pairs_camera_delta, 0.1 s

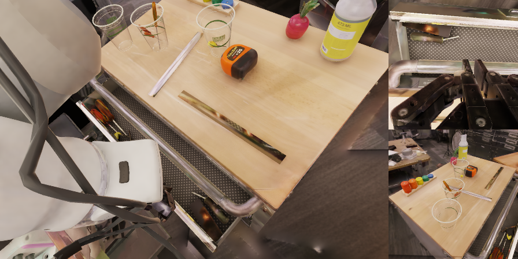R -58 110 412, 32 28 91, -75 -51 42, 11. Camera 451, -20 -46 -86

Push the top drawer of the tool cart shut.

position x=+33 y=+69 z=-2 rotation rx=+1.1 ry=+2.7 rz=+0.5 grip=+1
